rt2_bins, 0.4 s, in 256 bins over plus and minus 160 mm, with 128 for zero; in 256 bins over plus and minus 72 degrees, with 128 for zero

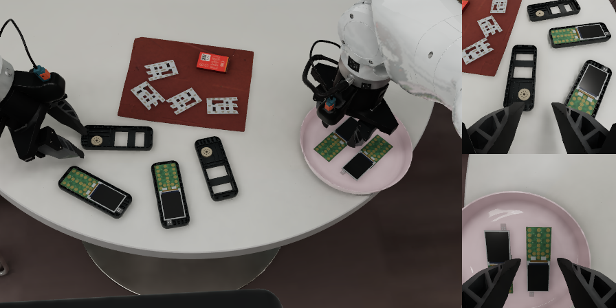R 540 -297 41, 0 0 -100, 75 66 0, 40. L 529 106 35, 0 -57 -82, -100 0 0, 31. Camera -1 -16 853, 52 -11 -85, -7 -99 8

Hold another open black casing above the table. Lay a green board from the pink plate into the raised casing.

0 128 127 128 128 128 128 116 144 124 129 127 128 139 61
